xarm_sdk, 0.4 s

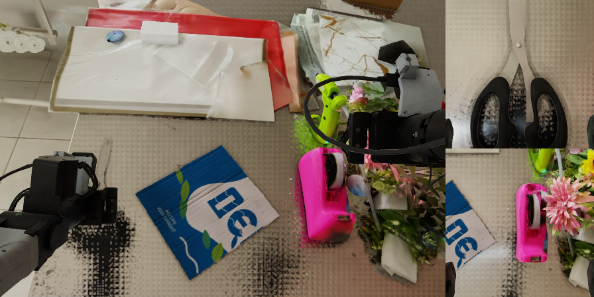R 280 -279 316, 48 0 -88, 0 -100 -1, 98. L 292 210 53, 58 -1 -82, 0 -100 1, 98. Camera 10 -3 714, 53 -9 -84, -1 -100 9
right.set_servo_cartesian([280.2, -278.7, 315.5, -179.5, -28.6, -0.5])
right.set_gripper_position(850)
left.set_servo_cartesian([292.2, 210.2, 53.2, 179.0, -35.2, 0.7])
left.set_gripper_position(846)

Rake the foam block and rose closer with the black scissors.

right.set_servo_cartesian([280.3, -278.7, 315.6, -179.5, -28.7, -0.5])
left.set_servo_cartesian([282.8, 209.6, 43.8, 180.0, -34.7, 0.8])
left.set_gripper_position(850)
